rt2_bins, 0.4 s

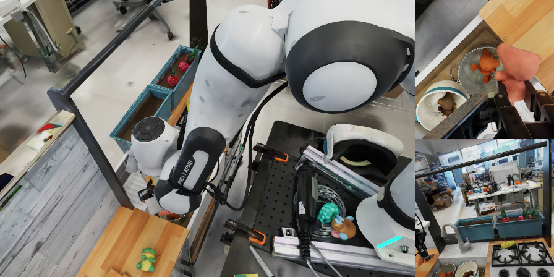R 561 127 207, 2 0 -100, 63 78 1, 25. Camera 286 422 1017, 25 -55 -80, -91 -41 0

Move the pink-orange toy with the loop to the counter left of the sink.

0 138 174 127 130 130 110 254
